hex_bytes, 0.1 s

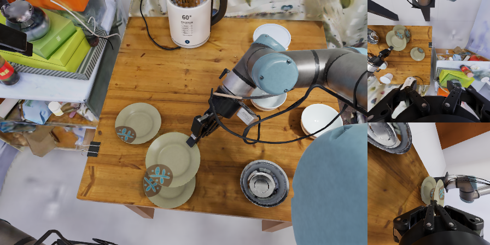R -17 653 277, -62 60 -50, -47 -80 -38, 4. L -336 331 326, 6 88 47, -100 1 10, 87. Camera 758, -6 89 46, 100 6 0

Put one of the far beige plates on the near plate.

8137A586E7F97FE7FEFFF80080080080080080001A
